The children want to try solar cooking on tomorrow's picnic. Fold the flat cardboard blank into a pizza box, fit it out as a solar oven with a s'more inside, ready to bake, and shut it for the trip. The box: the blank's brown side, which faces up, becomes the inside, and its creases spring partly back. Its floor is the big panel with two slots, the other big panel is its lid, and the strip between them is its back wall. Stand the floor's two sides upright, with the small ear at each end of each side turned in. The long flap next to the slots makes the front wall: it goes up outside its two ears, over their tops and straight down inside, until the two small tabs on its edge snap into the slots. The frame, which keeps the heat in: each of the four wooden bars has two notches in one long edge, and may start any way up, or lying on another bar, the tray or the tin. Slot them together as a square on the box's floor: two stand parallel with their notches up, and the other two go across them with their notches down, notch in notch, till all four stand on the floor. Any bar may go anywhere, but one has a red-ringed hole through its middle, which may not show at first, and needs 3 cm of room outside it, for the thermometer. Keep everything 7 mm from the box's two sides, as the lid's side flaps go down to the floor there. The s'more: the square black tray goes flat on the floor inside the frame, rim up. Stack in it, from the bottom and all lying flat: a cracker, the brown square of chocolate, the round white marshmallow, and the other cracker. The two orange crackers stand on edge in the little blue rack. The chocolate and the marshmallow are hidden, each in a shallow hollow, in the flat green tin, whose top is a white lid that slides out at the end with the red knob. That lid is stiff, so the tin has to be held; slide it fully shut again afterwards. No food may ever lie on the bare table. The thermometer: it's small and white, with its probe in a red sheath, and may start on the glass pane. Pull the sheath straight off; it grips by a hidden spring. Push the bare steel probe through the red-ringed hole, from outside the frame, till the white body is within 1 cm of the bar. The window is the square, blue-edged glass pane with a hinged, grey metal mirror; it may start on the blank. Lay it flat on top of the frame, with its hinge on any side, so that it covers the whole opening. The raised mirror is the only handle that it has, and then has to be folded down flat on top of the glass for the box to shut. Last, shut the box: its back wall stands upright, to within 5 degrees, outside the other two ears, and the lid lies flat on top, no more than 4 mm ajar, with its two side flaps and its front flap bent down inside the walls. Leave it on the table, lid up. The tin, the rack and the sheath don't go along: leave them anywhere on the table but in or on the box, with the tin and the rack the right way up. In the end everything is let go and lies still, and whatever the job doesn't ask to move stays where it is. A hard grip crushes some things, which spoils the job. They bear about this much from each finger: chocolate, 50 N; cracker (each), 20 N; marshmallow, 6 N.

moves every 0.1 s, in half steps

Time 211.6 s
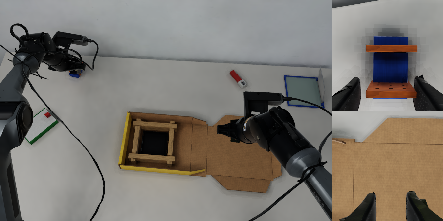C563 R546672323500594535600502495026 L417698393508594532598499478045

L500500500500500500494
L500500500500500500494
L500500500500500500494
L500500500500500500495
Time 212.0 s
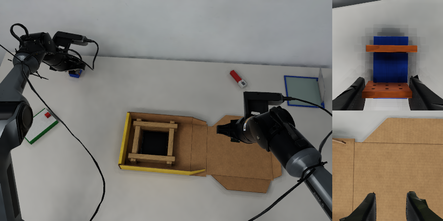C563 R546672323500594535600502495026 L417698393508594532598499478038

hold
hold
hold
L500500500500500500507
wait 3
R473500486491496511500 L500490500
R444500470481490523500 L500480500
